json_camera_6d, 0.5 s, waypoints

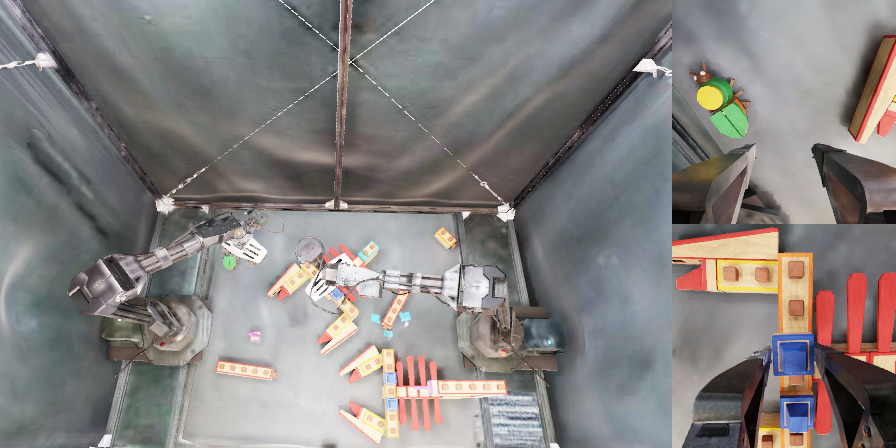R -43 162 1178, -29 16 94, 72 -62 32, 30. L -275 109 1191, -4 45 89, 87 45 -19, 46. Camera 1235, 2 -43 -90
{"right": {"position": [-0.043, 0.162, 1.178], "rotation": [-0.635, -0.770, -0.063, 0.716, -0.618, 0.325], "gripper": 0.030}, "left": {"position": [-0.275, 0.109, 1.191], "rotation": [0.483, -0.770, 0.417, 0.875, 0.448, -0.186], "gripper": 0.046}}

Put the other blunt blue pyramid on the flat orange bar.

{"right": {"position": [-0.041, 0.158, 1.188], "rotation": [-0.634, -0.771, -0.065, 0.718, -0.617, 0.323], "gripper": 0.000}, "left": {"position": [-0.274, 0.109, 1.191], "rotation": [0.479, -0.770, 0.421, 0.876, 0.444, -0.186], "gripper": 0.047}}
